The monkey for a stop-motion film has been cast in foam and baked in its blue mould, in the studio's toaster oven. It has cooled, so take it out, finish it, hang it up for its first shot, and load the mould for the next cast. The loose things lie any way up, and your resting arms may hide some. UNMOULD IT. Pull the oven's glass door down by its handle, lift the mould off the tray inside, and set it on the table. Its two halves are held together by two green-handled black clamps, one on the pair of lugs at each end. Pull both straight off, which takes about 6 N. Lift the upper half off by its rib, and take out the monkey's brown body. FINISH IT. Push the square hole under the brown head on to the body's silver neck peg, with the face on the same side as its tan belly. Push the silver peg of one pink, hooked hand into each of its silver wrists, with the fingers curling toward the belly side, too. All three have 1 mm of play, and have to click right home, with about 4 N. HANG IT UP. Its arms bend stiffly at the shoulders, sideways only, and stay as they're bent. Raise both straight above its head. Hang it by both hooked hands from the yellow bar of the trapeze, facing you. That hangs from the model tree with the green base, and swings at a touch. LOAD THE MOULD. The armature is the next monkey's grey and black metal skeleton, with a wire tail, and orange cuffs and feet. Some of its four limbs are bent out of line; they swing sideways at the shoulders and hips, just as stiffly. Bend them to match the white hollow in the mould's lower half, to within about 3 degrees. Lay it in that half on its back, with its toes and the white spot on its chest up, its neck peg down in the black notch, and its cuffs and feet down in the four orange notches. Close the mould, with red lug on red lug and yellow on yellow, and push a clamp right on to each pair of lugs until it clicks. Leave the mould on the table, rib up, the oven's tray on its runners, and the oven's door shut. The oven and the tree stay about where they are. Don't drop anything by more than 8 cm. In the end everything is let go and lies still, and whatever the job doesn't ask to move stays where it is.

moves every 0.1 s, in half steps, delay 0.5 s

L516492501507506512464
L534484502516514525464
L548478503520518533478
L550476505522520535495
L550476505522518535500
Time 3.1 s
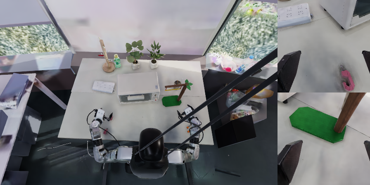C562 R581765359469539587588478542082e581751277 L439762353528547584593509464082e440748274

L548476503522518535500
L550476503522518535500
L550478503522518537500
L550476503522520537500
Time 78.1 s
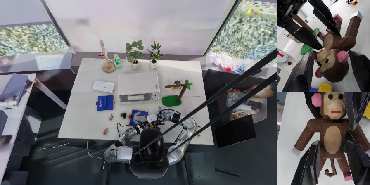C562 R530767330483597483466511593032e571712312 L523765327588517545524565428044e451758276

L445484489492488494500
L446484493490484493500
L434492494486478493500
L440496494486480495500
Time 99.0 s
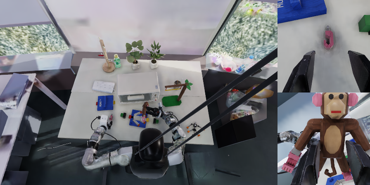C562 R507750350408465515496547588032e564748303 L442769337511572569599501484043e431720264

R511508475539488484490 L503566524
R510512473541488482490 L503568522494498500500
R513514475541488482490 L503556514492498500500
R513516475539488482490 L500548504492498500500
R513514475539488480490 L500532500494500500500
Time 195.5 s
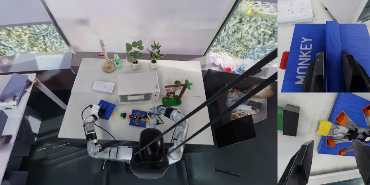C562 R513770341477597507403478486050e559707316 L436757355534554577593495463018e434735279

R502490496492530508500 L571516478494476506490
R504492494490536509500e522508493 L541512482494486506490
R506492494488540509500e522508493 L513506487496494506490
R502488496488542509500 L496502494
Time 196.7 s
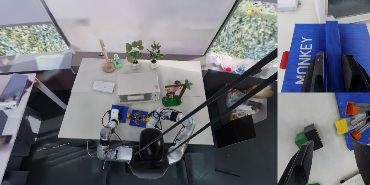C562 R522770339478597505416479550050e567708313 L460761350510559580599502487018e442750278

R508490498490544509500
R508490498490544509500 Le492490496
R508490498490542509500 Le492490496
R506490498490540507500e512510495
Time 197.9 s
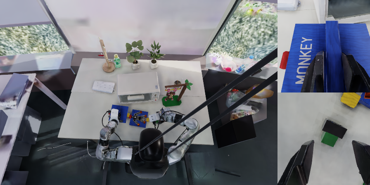C562 R532770337477597502473492596050e573709310 L460761350510559580599501487018e441749277

R492490502
R490490503
R490490503
R492492504
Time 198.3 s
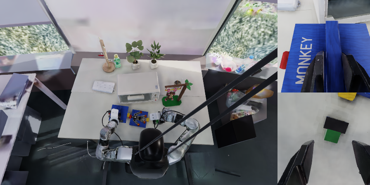C562 R533770336477597502488495599050e574709309 L460761350510559580599501487018e441749277

R494494504
R498496502
hold
R504498500496512502500
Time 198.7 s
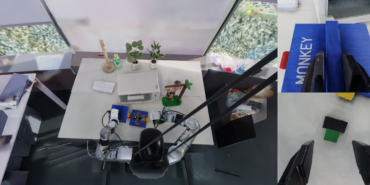C562 R533770337476597503489495599050e574709309 L460761350510559580599501487018e441749277

R510498499494526502500
R512498497492526502500
R516502495490528501500
R518504495488532501500
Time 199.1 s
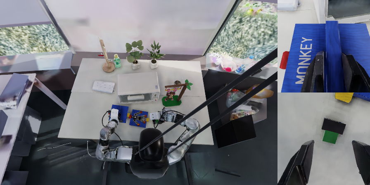C562 R533769337475597503489494599050e574709309 L460761350510559580599501487018e441749277

R516504495490530501500
R510504497494518500500
R506504498496508500500
R504504500
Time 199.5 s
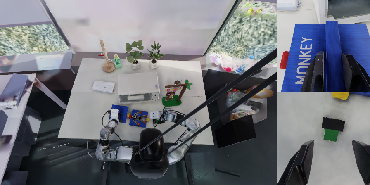C562 R534768337475597504499496600050e574709309 L460761350510559580599501487018e441749277

R502504498
R502504498
R502504498
R502504498
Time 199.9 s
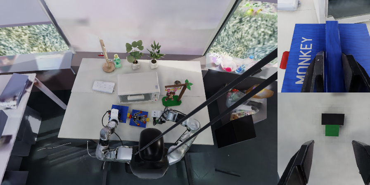C562 R536768336475597503514500599050e575709308 L460761350510559580599501487018e441749277

hold
hold
hold
hold
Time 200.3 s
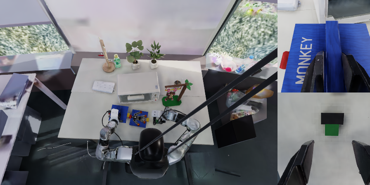C562 R536769336475597503515501599050e575709308 L460761350510559580599501487018e441749277

R504502500503498514500 L530506496500502500490
R508502500506498526500 L560510492
R504500500506498526500 L564508492500506498490
R498496500508496528500 L568510490498508500490
R500496500508496532500 L572512490498506502490
R500496500508496528500 L568508490500508498490
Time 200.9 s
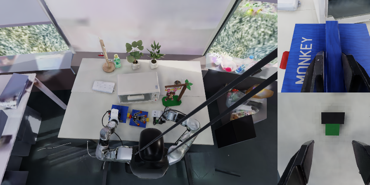C562 R536769336474597503516502599050e576710308 L460761350509559580599501488018e441749278

R498492502508494530500 L567510488500508500490e523516517
R502494502508496532500 L571510488500506502490
R504494502508498526500 L572508490500506498490
R500494502508496526500 L562508490500506498490
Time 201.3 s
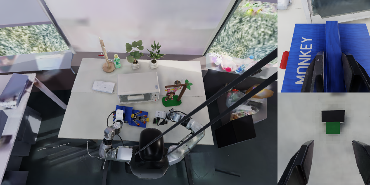C562 R538770335459591505517502599050e581712302 L470763349510559580599501487018e445753280

R502494502508496526500 L552508491
R506496502507498524500 L552504493
R502492504507498520500 L540502496
R500492502505498512500 L534502494
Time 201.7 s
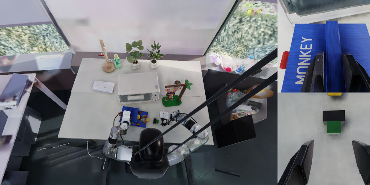C562 R539771335444582507517503599050e586714297 L482765347512559580599501485018e450757284

R500494502 L528502494
R498496500 L528500496
L526498496
L526498496
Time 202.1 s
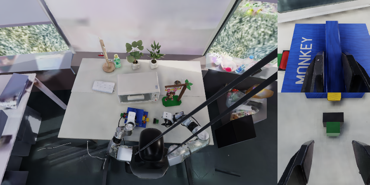C562 R540771335434574509516502599050e588716293 L489766346513560579599500483018e455759285

L526498496
L524498499
L518496499
L514496499
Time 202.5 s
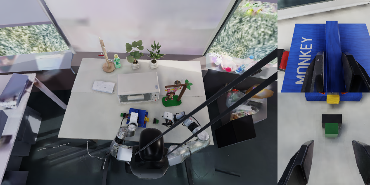C562 R540770336430571510515500599050e588717293 L493768345513560579599501483018e458761286

L512496499
L512496499
L512494499
L512496499
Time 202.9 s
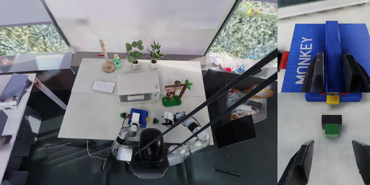C562 R540770336430571510515500599050e588717293 L496768345513560579599501483018e460762286

L510496499
L504498500
hold
hold
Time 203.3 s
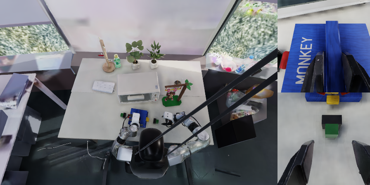C562 R540770336430571510515500599050e588717293 L496768345513560579599501483018e461762286

hold
hold
hold
L500504502
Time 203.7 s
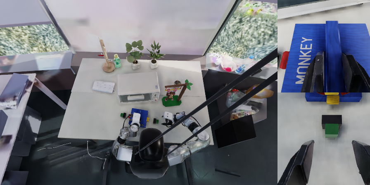C562 R540770336430571510515500599050e588717293 L497768345514560579598501482018e461762286

L500510506
L500512506502500500490
L498516504
L496516502
L496512502
L496508500
L496506498
L496504498
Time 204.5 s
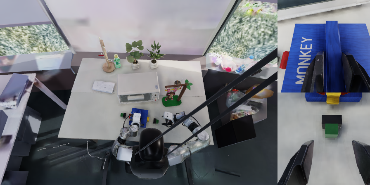C562 R540770336430571510515500599050e588717293 L498769346514558580598501482018e461762286

L496504498
L496504500
hold
hold
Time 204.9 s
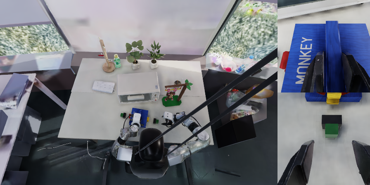C562 R540770336430571510515500599050e588717293 L498770346514558580598501482018e461762285

hold
hold
hold
L498502500
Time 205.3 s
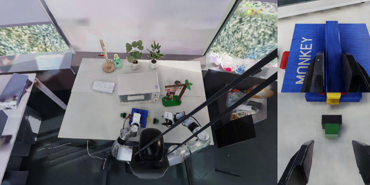C562 R540770336430571510515500599050e588717293 L497770346514558580598502482018e461762285

hold
L498506500
L500508500
L500510500
L500512500
L500514500
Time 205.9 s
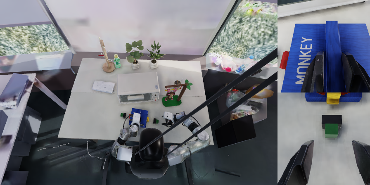C562 R540770336430571510515500599050e588717293 L497771346514559580598501482018e460762284

L500512500
L498508500
L500506498
L500508496
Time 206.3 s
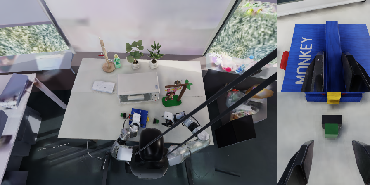C562 R540770336430571510515500599050e588717293 L497772346514558580598501482018e460762284

L500508496
L500508496
L500508496
L500506496
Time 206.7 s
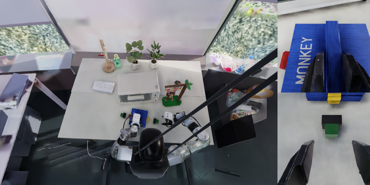C562 R540770336430571510515500599050e588717293 L497773346514557581598501483018e460762283

L500506496
L500506496
L500506496
L500506496
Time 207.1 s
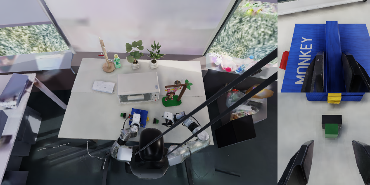C562 R540770336430571510515500599050e588717293 L497773346514557581599501483018e459762283

L500506498
L500506498
L500506498
L500504498
L500504498
L500504498
L500504498
L500504498
L500504498
L500504498
L498506498496502500490
L496508498494502500490
L498508498494502500519
L496506498496500500519
L496502500498498500515
L492502502
L492502502
L492502502
L494502502
L494500502
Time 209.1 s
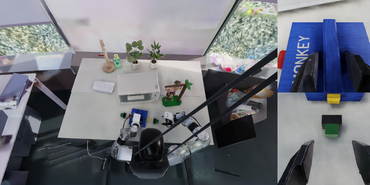C562 R540770336430571510515500599050e588717293 L498774346517559579598499480034e459762283

L494500502
L494502502
L496502502
L496500502
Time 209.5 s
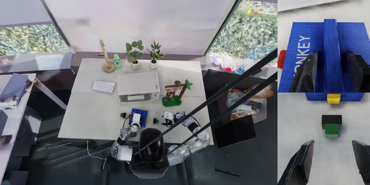C562 R540770336430571510515500599050e588717293 L498774346516559579598499481035e459762283

L496502500
L496500500
L496500500
L496502500
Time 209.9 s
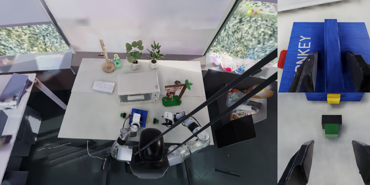C562 R540770336430571510515500599050e588717293 L498774346515560579598500481035e460762283

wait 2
L495476484
L494450468
L498436466496514500515
L504430474496526498515
L499452486490534503508
L502472492484538503500e417420545
L498482500480540503500e400386538
L502486502480540503500
L510486501478540499500
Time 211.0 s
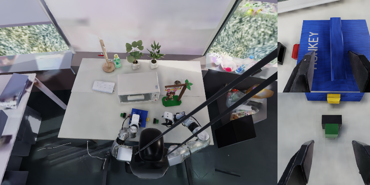C562 R540770336430571510515500599050e588717293 L494768342513563577598505480045e458760286

L508486502478540499500
L498486502480538505500
L494486504482538507500
L487486511485538509500e504456528
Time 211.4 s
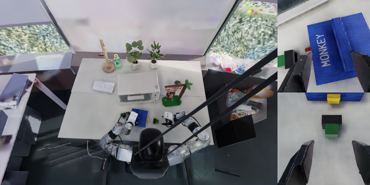C562 R540770336430571510515500599050e588717293 L490764341520570569592511462050e445748293

L483484513485536511500e503452524
L483484513487536511500
L487486511485538511500
L483484515487538513500
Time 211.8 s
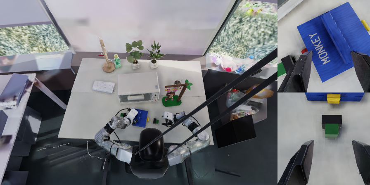C562 R540770336430571510515500599050e588717293 L490763340533581549577506437050e440734298

L485482517489538511500
L485486513487540511500
L485488511487540513500
L481488513489542513500
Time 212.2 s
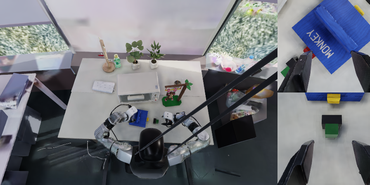C562 R540770336430571510515500599050e588717293 L487762340536588529560502420050e441726302

L477490513491544513500
L465496520497548510500
L456500527502550508500
L450506531510548503500
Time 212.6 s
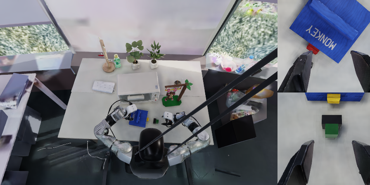C562 R540770336430571510515500599050e588717293 L485761341535593513543497410050e442718305

L452506531512542501500
L459504526514536499500
L477492521512524499500
L485492517510520497500
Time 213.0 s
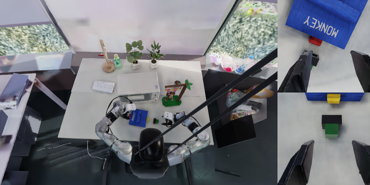C562 R540770336430571510515500599050e588717293 L478762343528596496518490402050e444715307

L485492517510518497500e504488504
L485494519510520497500e506488506
L489492515508518498500
L491492515508514496500
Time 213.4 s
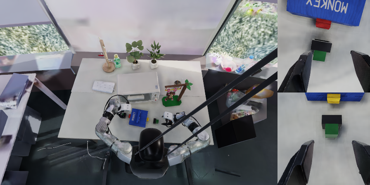C562 R540770336430571510515500599050e588717293 L470766346525597493498494400050e444717307

L497488516510514495500
L495490514508514498500
L495490514508514498500
L497488514508512498500
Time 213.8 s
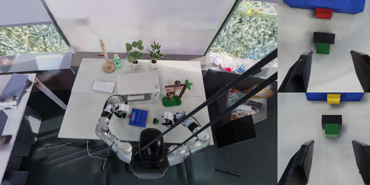C562 R540770336430571510515500599050e588717293 L465768347523597493489496401050e444717307

L501486512506508498500
L505484510506506498500
L506484508506506498500
L506482508506506498500
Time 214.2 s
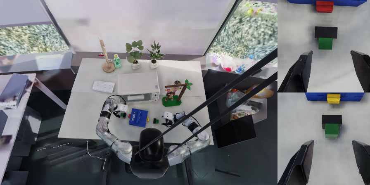C562 R540770336430571510515500599050e588717293 L463769348524597494484498401050e445718308

L507482510506504498500
L507482510504504498500
L507484510
L504488506
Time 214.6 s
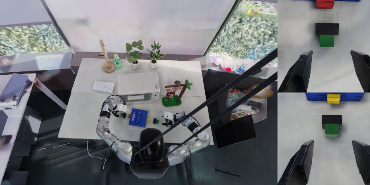C562 R540770336430571510515500599050e588717293 L462770349524597495482499402050e445718308

L504494504
L502498502
hold
hold
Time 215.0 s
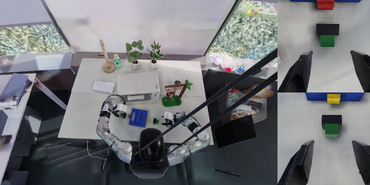C562 R540770336430571510515500599050e588717293 L462769349525597495481500402050e445718308

hold
R488520503500502498495 L504522500502500500495
R478536503500502498495 L508542500502500500495
R480538503 L508542498
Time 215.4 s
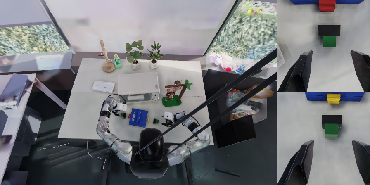C562 R540770336430571510515500599050e588717293 L463768350525597496480501402050e446718309

R486534503 L506536498
R488532505 L502534498
R486530503 L502534498
R488524503 L498528498
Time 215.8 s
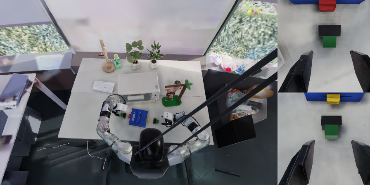C562 R540770336430571510515500599048e588717293 L463768350525597496480501402048e446718309

R492518502 L498522496
R492514500 L498520496
R490514501 L500520496
R488514501 L500522496
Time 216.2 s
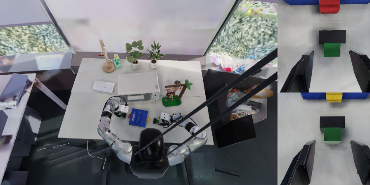C562 R536777336430571511516501599045e586721296 L465775350526597496479502402046e446721309

R494512500 L498518494
R496510500 L498514494
R496510500 L498514494
R494508498500500500460 L498512494498500502460
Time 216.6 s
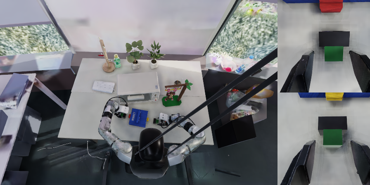C562 R534780337430571511516501599045e585723298 L465778350526597497479502402046e447723310

R498506498500500500460 L500510494498500502460
R498504498500500498470 L498508496498500500470
R500504498498500498478 L496508496498498500478
R500502498498500498478 L498506496498500500478
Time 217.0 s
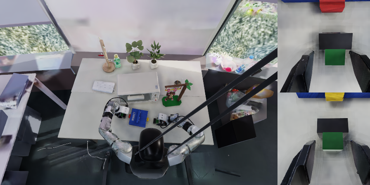C562 R532781337430571511516501599045e584725298 L466780350526597497480502402046e447724310

R500504498500498498478 L498508494498500502478
R500504498 L498508494
L498506496
L496506496
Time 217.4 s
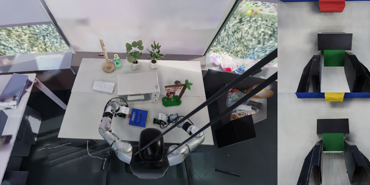C562 R532782337430571512517500599024e584725299 L466781350525597497479502402024e448724310

L496506496
L498506496
L498506496
L498506496
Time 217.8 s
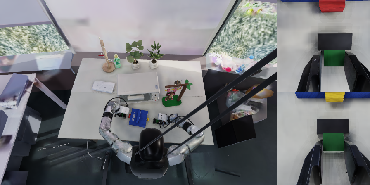C562 R532782337430571511517500599024e584725299 L466781350525597497479502402024e448724310

L498506496
L496506496
L496506496
L496506496
L498506496
L498506496
L496506496
L496506496
L498506496
L498506496
R490496503 L498500498
R480494505 L500494500
R482494505500502500490 L500494500500500500490
R482494505 L506494500
R482494507 L510494501
R482494507 L510494499
R482494507500504502490 L512494501
R482494507 L512494501
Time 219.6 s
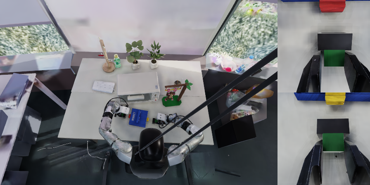C562 R530782338431572511515500599024e583725300 L466781350525597497480502402024e448724310

R482494507 L512494501502498500490
R488494507 L508494502
R494494504 L504494502
R496494504 L502494504
